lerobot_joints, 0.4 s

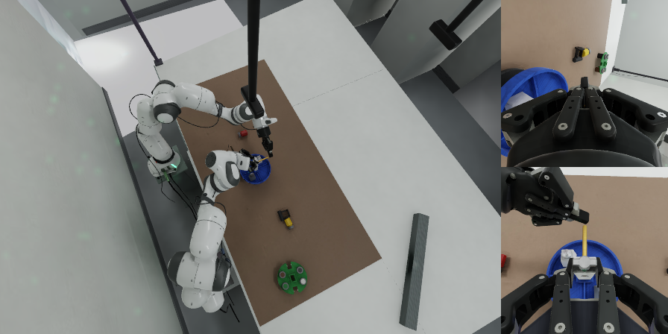R joints 3 2 49 -116 -47 133 80, 476 43 250, 63 0 -77, 1 -100 2, 31. L joints 10 18 -33 -107 -63 119 19, 579 47 211, -8 -89 -45, 5 -46 89, 0. Camera 273 -331 1453, 13 28 -95, 91 -42 0
{"right_j1.pos": 2.9, "right_j2.pos": 2.1, "right_j3.pos": 48.6, "right_j4.pos": -115.6, "right_j5.pos": -47.2, "right_j6.pos": 133.0, "right_j7.pos": 79.5, "right_grip.pos": 36, "left_j1.pos": 9.9, "left_j2.pos": 18.4, "left_j3.pos": -32.7, "left_j4.pos": -106.6, "left_j5.pos": -62.9, "left_j6.pos": 119.3, "left_j7.pos": 18.8, "left_grip.pos": 0}

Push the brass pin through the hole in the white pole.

{"right_j1.pos": 3.1, "right_j2.pos": 2.3, "right_j3.pos": 48.7, "right_j4.pos": -115.6, "right_j5.pos": -47.4, "right_j6.pos": 133.0, "right_j7.pos": 79.9, "right_grip.pos": 0, "left_j1.pos": 9.8, "left_j2.pos": 18.3, "left_j3.pos": -32.9, "left_j4.pos": -107.3, "left_j5.pos": -63.6, "left_j6.pos": 119.9, "left_j7.pos": 19.7, "left_grip.pos": 0}
